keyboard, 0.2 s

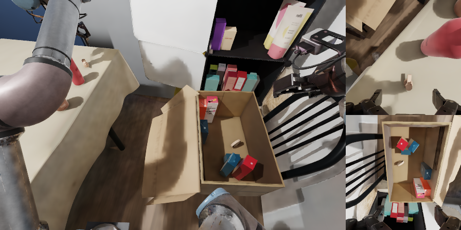R 308 331 292, 0 89 45, -100 -2 5, 88. L -465 452 709, -1 100 2, -86 0 -51, 88. Camera 559, -2 82 57, 100 2 0

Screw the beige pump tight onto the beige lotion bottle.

-
